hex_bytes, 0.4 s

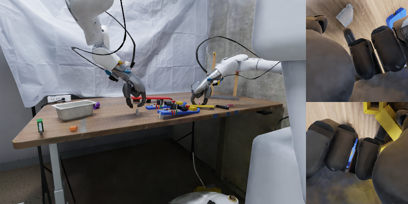R 273 214 943, 11 95 29, 96 -3 -28, 17, tips -66 -152 218, -66 -177 218, -31 -144 124, -10 -148 122, 4 -150 111. L -88 175 770, -17 96 20, 74 0 67, 28, tips -51 142 226, -49 179 226, -23 143 133, -3 147 129, 11 154 117. Camera 228, 0 20 98, 100 0 0

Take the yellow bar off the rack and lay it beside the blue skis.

80080480F807807803ADA800800800800800800800800800800800800800800800800800800800800800AEB800800800800800800800800800800800800800800800
